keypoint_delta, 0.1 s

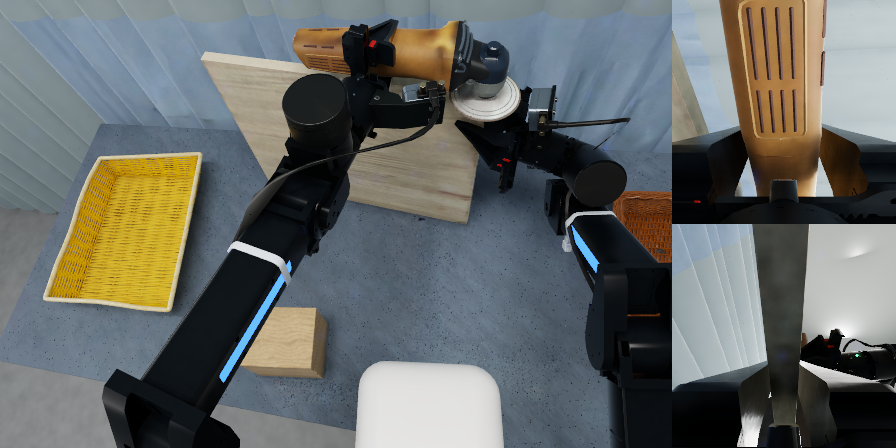R 86 572 433, -89 -34 29, -30 -2 -95, 17. L -9 440 461, 44 4 90, 7 -100 1, 49. Camera 881, -15 88 44, 99 17 0

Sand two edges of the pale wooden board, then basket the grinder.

R501499500496498483506499516 L500507500497536499503451501
